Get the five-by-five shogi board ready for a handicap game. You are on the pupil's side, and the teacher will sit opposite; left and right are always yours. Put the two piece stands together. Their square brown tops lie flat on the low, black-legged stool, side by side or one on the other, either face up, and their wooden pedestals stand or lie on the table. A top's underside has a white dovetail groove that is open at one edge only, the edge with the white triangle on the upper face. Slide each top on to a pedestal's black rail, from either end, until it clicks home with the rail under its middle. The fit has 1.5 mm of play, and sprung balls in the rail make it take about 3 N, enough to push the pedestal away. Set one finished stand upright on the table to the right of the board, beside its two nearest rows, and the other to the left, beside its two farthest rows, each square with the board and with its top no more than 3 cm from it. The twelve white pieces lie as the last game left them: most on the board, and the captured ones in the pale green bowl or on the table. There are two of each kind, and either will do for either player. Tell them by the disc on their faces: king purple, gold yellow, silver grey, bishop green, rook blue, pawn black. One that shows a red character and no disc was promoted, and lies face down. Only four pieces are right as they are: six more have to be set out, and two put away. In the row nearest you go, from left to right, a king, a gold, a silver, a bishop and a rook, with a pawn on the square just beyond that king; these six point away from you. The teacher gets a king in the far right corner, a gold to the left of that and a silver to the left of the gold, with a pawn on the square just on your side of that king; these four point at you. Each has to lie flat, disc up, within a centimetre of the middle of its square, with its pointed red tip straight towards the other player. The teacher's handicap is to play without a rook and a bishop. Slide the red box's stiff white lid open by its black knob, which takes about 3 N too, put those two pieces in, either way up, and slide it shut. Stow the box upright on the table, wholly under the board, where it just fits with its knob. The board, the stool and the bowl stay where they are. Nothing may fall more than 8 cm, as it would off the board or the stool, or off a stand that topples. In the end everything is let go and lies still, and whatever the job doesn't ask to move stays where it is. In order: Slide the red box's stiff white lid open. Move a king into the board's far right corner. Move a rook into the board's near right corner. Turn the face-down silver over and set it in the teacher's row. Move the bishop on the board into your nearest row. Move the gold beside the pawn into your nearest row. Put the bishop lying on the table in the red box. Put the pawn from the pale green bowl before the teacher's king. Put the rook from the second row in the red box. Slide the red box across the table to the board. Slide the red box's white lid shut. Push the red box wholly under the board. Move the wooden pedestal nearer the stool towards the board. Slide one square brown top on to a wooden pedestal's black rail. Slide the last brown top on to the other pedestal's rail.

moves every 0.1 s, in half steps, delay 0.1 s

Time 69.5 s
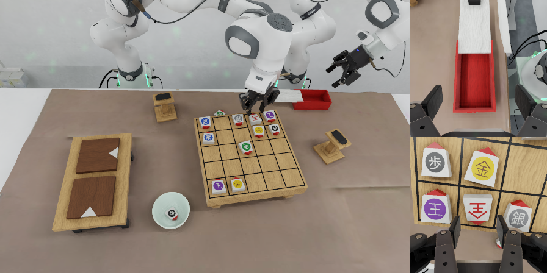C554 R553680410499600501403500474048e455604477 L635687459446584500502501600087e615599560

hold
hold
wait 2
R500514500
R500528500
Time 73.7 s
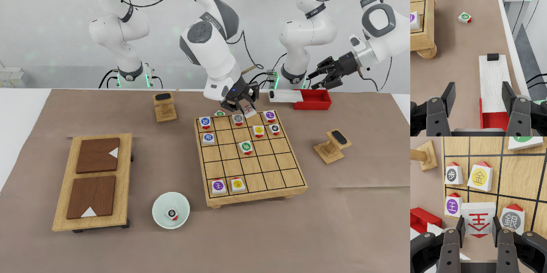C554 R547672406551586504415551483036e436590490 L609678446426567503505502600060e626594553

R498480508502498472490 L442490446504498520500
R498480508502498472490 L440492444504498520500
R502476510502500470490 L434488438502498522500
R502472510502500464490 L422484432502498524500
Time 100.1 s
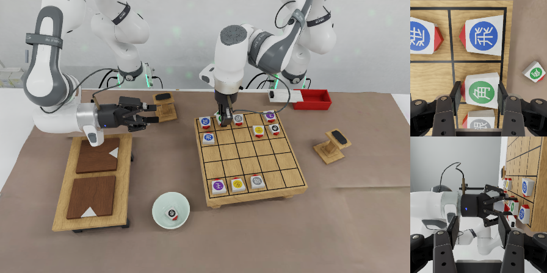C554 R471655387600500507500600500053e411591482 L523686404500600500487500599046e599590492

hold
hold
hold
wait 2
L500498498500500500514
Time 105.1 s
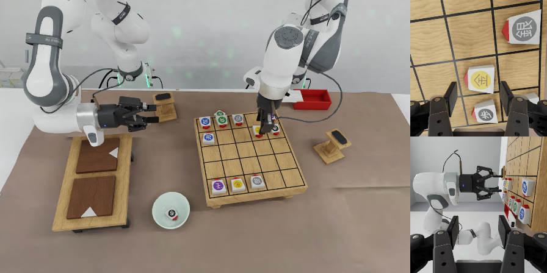C554 R471655387600500507500600500053e411591482 L555680392500600499501501600055e611587496

L496502496
L496502496
L496502496
L496502496
L496502496
L498502496
L498502496
L498502496
L498502496
L498502496
L500500496
L500498496
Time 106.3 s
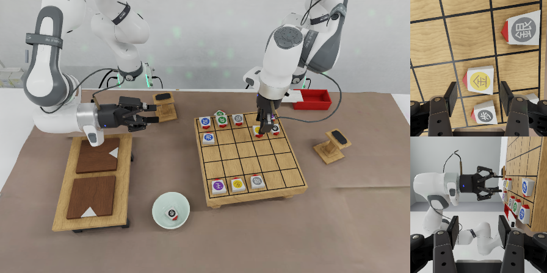C554 R472655387600500507500600500053e411591482 L555681393500600499501501600055e611587496

L500498496
L498498498
hold
hold
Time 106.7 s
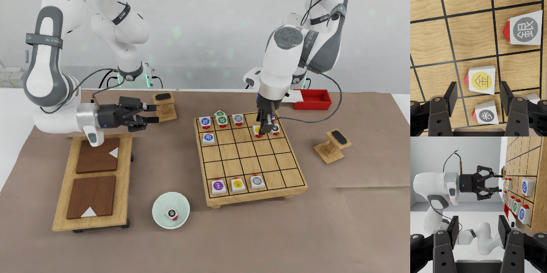C554 R471655387600500507500600500053e411591482 L555681392500600499501501600055e611587496

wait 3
L500512500
L500526500
L500540500
L498548500
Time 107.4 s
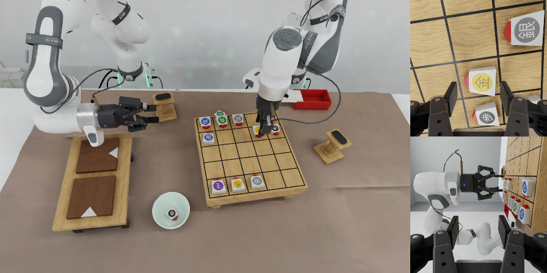C554 R472655387600500507500600500053e411591482 L554682392500600499501501600055e610587495

L500538502
L500526506
L500512508
L500504510
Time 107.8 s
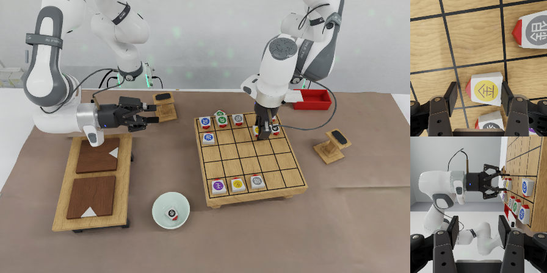C554 R472655387600500507500600500053e411591482 L554687391502600499501501600055e608588493

L500502510
L500502510
L500502510500500504460
L502500510502500502460
L500498510502500502460
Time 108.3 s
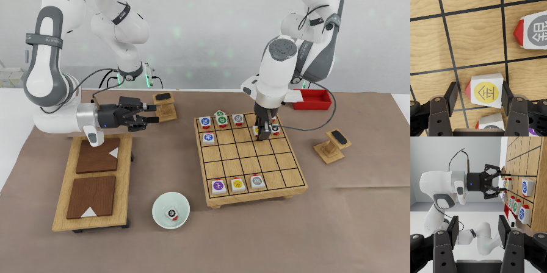C554 R472655387600500507500600500053e411591482 L554688391501600499501501600049e608588493

L500496508502500502460
L500496508500500502460
L498496506500500502460
L498498502
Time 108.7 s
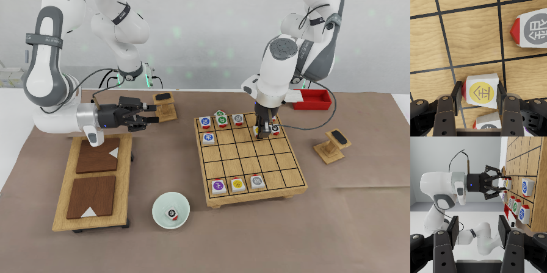C554 R472655387600500507500600500053e411591482 L555688392501600499501501600044e609588494

hold
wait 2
L498476498
L498448498
L494436526502494500490
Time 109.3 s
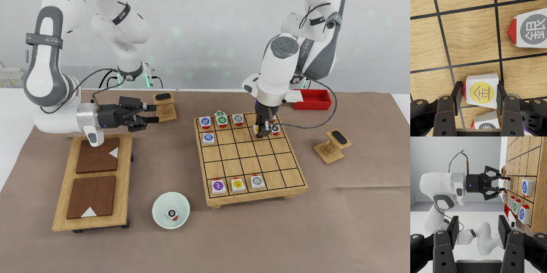C554 R472655387600500507500600500053e411591482 L554687392500600499501501600044e610588495

L492432554502486500490
L494446558502484498490
L496470570502482496490
L502492572502482496490
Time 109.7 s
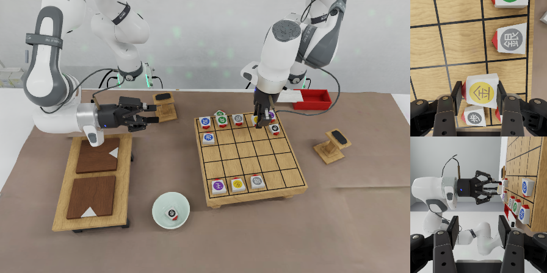C554 R472655387600500507500600500053e411591482 L552678397498600498496501600044e613586499

L506504564502484494490
L510518546502490494490
L510526528500494494490
L510532514498496494490
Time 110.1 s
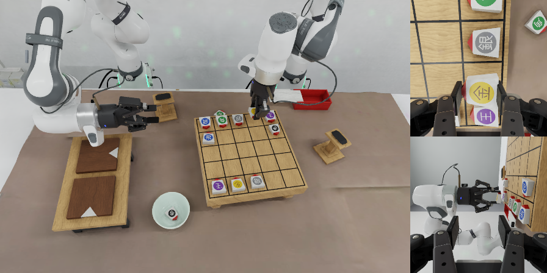C554 R472655387600500507500600500053e411591482 L551679406498600501489499599044e616585504

L506526506496496494490
L506522502496498494490
L504518498496498494490
L504516496496498494490
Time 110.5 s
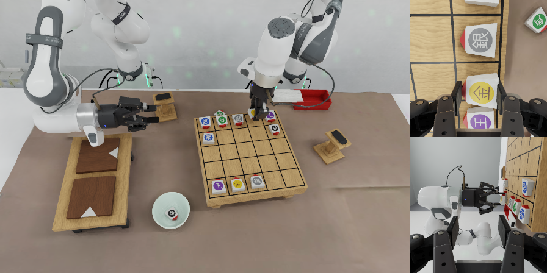C554 R472655387600500507500600500053e411591482 L552683408498600501488499599044e617585504

L504518496496498494490
L504520494496500494490
L504518494496500494490
L504514492496500494490
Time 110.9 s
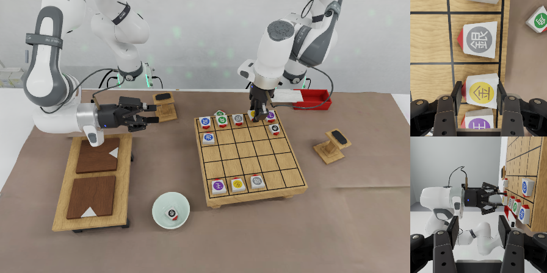C554 R472655387600500507500600500053e411591482 L552685408498600501487499599044e617585504

L502508492498500494490
L502504490498500494490
L502504490498500494490
L502504490498500494490
L502504490498500494490
L502502490498500494490
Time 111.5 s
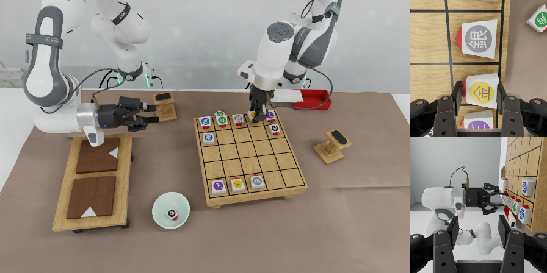C554 R472655387600500507500600500053e411591482 L552686408498600501487499599044e617585504

L500502492
L500498492
L500498492
L500496494
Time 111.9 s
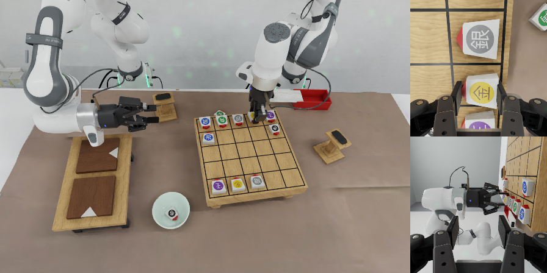C554 R472655387600500507500600500053e411591482 L552687408500600500487500599044e616585504

L502498496
hold
hold
L502500504
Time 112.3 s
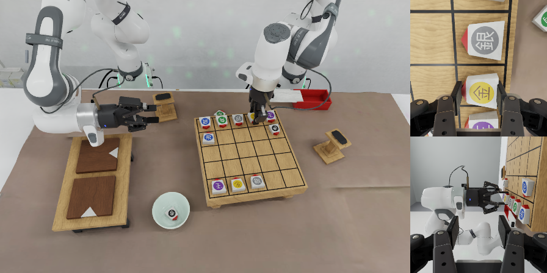C554 R472655387600500507500600500053e411591482 L552687407500600499487501599044e616585503

L502500504
L502500504
L502500504
L502500504
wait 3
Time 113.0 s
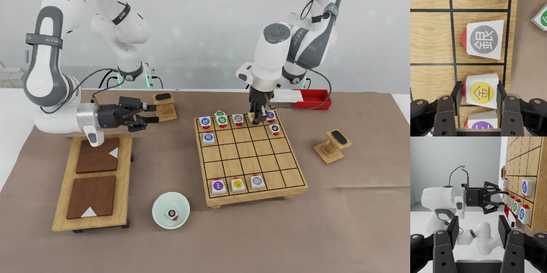C554 R472655387600500507500600500053e411591482 L552687407500600500487500599044e616585503

hold
L500498502500500500514
L500498502500500500510
L500498500500500500510
L500498500498500500507
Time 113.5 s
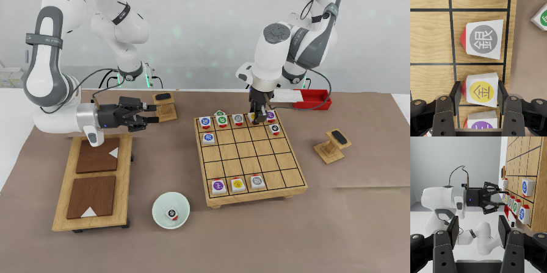C554 R472655387600500507500600500053e411591482 L552687407501600500487500599051e616585503

hold
hold
hold
hold
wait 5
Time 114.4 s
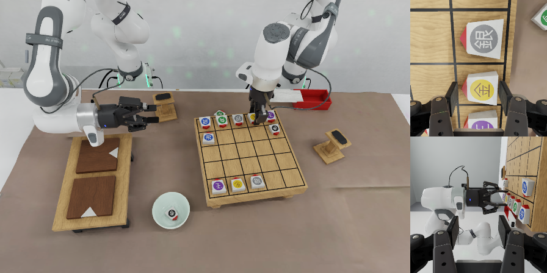C554 R472655387600500507500600500053e411591482 L552687407501600499487501599053e616585503

hold
L500476502
L500450502
L480446526500490502500
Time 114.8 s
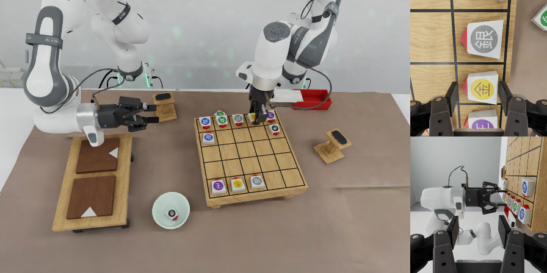C554 R472655387600500507500600500053e411591482 L552685407500600499487501599053e616585504

L464452550498480504500
L458468558498476504500
L452486570498474504500
L452498578500472504500
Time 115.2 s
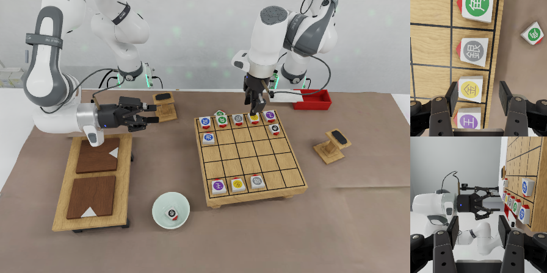C554 R472655387600500507500600500053e411591482 L546678412498600496478503597053e619585508

L450506582498468504500
L466506560498476504500
L464514558496474506500
L462520558496470508500
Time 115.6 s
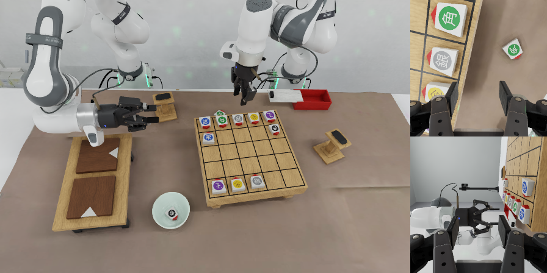C554 R471655387600500507500600500053e411591482 L538677423498600495463504593053e620585512

L460522560496470508500
L458538562494466510488
L458554560494462512488
L470552548496468510488
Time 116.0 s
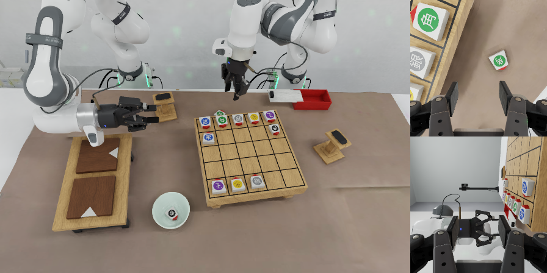C554 R471655387600500507500600500053e411591482 L531680431495599491448505585048e621584514

L482568538496468510500
L488578526496468510500
L492582520496468510500
L496586514498470508507
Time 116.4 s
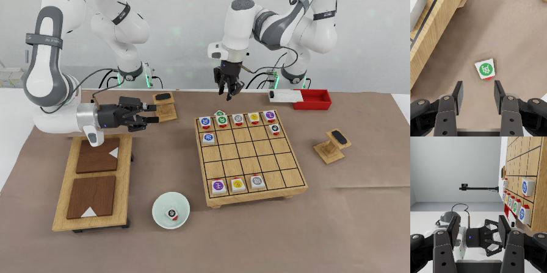C554 R471655387600500507500600500053e411591482 L527689437492599487434504575041e620584516

L496582506498472506507
L496574500498476506507
L496566496498480504500
L498556494500484502500
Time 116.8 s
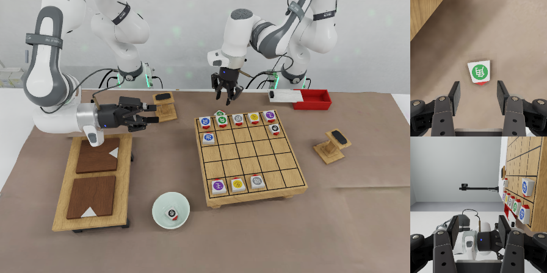C554 R471655387600500507500600500053e411591482 L526700440490598484424502565048e618585515

L498546494500488502500
L498540492500490502500
L498536492500490502500
L500534494500490502500
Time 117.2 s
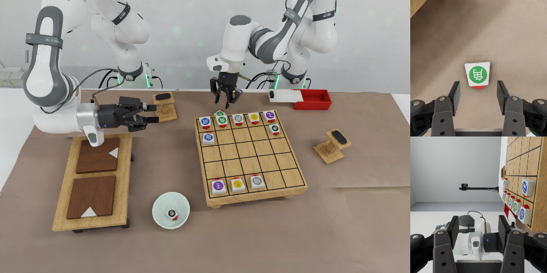C554 R471655387600500507500600500053e411591482 L526705441489598483420502560048e615585513

L500534494500492502500
L500534494500492502500
L500530492500494500500
L500524492
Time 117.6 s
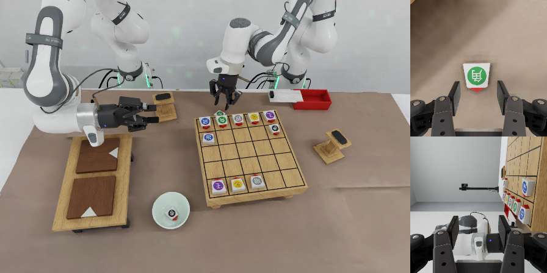C554 R471655387600500507500600500053e411591482 L525708441489598482418501557048e614585512

L500518492
L500516492
L500514490
L500514492
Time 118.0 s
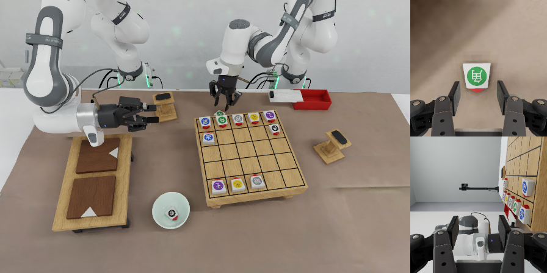C554 R471655387600500507500600500053e411591482 L525709441489598482417501556048e613585512

L500510494
L498506498
hold
L498496498
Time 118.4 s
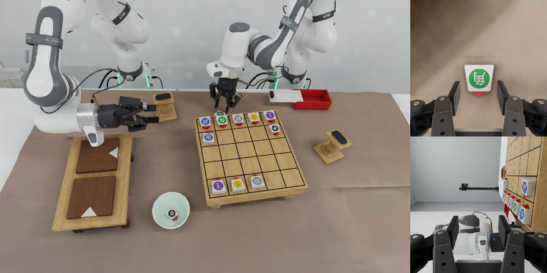C554 R471655387600500507500600500053e411591482 L526711440489598483417501556048e612585510

L498494498
L498494498
L498496498
hold
hold
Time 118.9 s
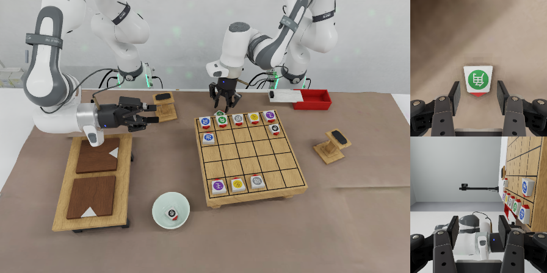C554 R471655387600500507500600500053e411591482 L525710440489598482417501556048e612585510

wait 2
L502512502
L504526502
L504538502
L502548504
L502540504
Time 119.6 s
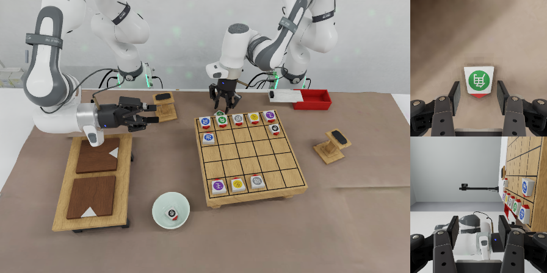C554 R471655387600500507500600500053e411591482 L525713440490598482417502556048e611585509

L502528504
L502516504
L502506504
L502504504
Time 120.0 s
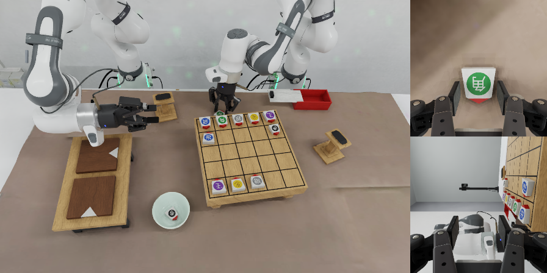C554 R471655387600500507500600500053e411591482 L525716440490598483417501556048e609586507

L502504504
L504504504500500502460
L504504504500500502460
L504502502500500500460
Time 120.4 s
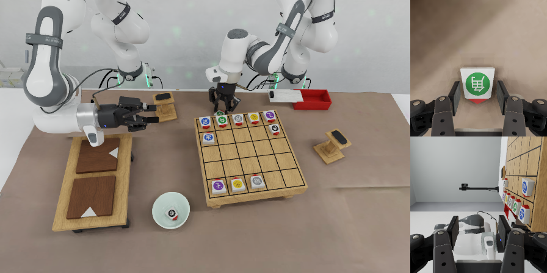C554 R471655387600500507500600500053e411591482 L525717440489598483417501556042e609586507

L504500502500500500463
L504500502500500500463
L504500502500500500463
L504500502
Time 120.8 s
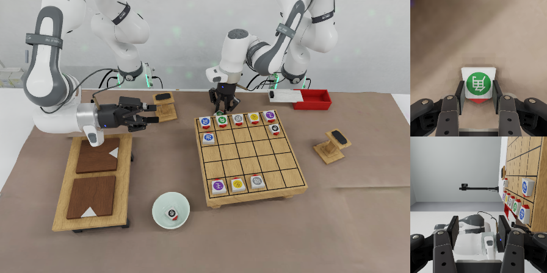C554 R471655387600500507500600500053e411591482 L525717440489598482417501556036e609586507

L504500502
L504500502
L504500502
L504476502
L504450502
L524418506502506498490
L542392508502514498490
L574382514502524500490
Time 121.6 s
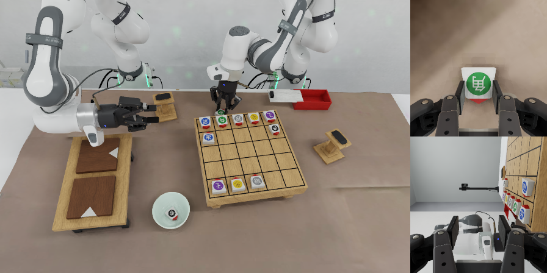C554 R471655387600500507500600500053e411591482 L527713440490598482418502557036e612585510

L602386520504532500490
L612416528504532502490
L608444534506530504490
L596464538506528506490
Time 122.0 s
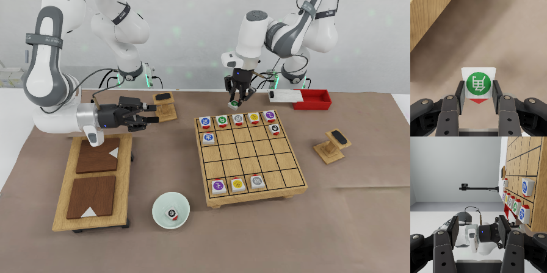C554 R471655387600500507500600500053e411591482 L542699439490598483426505567036e626585523

L560478534506522506490
L556482532506522506490
L558484532508524506490
L572482530508526506490
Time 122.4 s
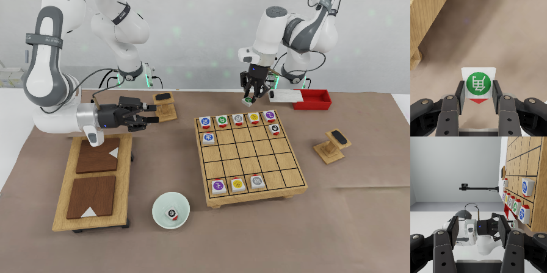C554 R471655387600500507500600500053e411591482 L555698442489598484434505575036e637588533

L554480524506520506490
L560478524504520508490
L568478524502524506490
L582480522502526506490
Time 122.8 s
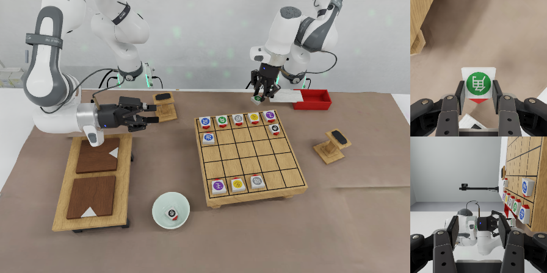C554 R471655387600500507500600500053e411591482 L565698445488598488441503581036e644592539

L564478518502522506490
L568478516500522506490e568554556
L574478518500524504490
L584480518500528504490
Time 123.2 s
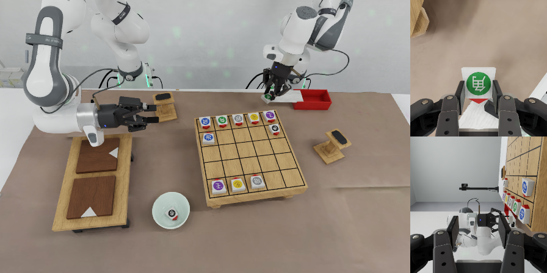C554 R471655387600500507500600500053e411591482 L576698447486599490449502586036e651597546

L564480516500522506490
L566478516498522506490
L572480518498524506490
L584480518498526506490
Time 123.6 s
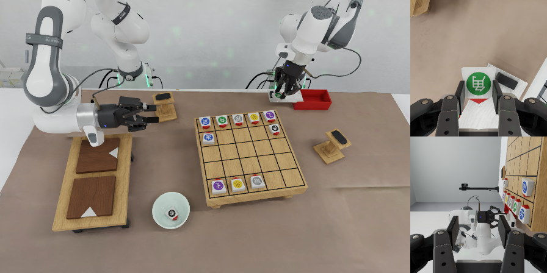C554 R471655387600500507500600500053e411591482 L587698449486599492458501591036e656604554

L564480514498522506490
L566480514498522508490
L570482516498524506490
L584482518500528506490
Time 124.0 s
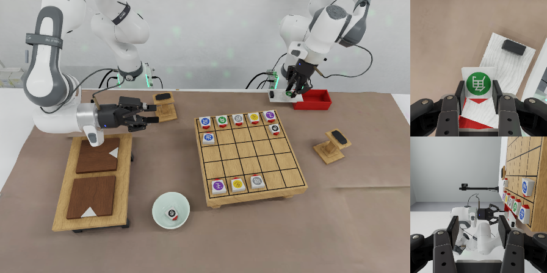C554 R471655387600500507500600500053e411591482 L599698450485599494467501594036e658612562

L564482514498522508490
L566482514498522508490
L572482514498524508490
L584484516498526506490
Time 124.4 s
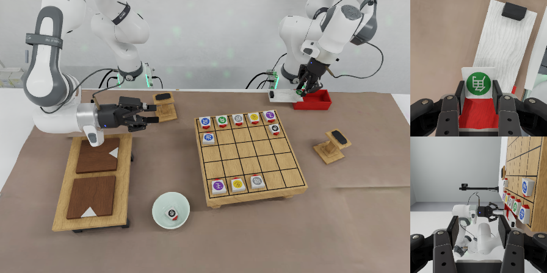C554 R471655387600500507500600500053e411591482 L610698452484599496477501597036e658618569

L564482512498520508490
L570478512498520508490e516552528
L576476512498524506490e518548524
L582476512500526506490
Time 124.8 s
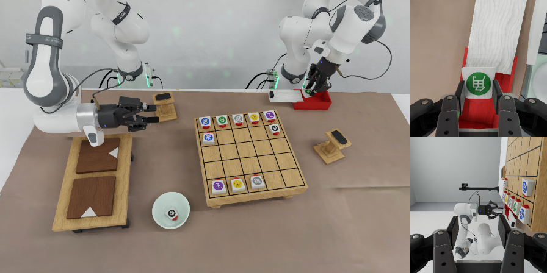C554 R471655387600500507500600500053e411591482 L620699454483598497486501599036e656623574

L566474508500520508490
L560480506500518508490
L556484506500516506490
L552488506500514506490
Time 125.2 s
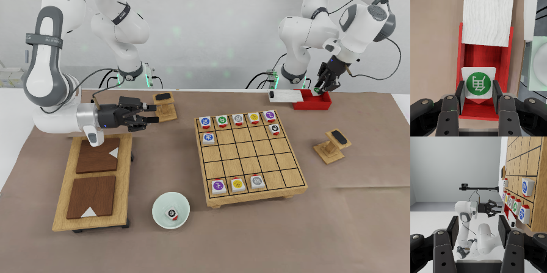C554 R471655387600500507500600500053e411591482 L629698456481598498495501600036e657626576

L548488506500512506490e520528506
L538486506500510504490e522528504
L528490504500508504490
L518494502498508506490
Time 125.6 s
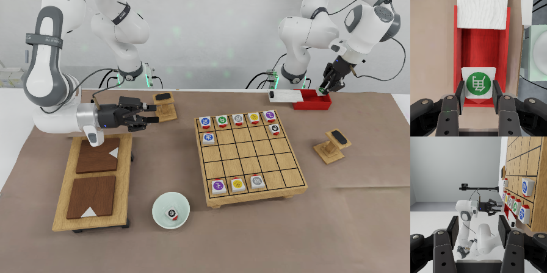C554 R471655387600500507500600500053e411591482 L635699456482598499499500600036e657627576

L514500502498506506490
L512504502500506506490
L510508502500506506490
L506504500498506506490e524526500
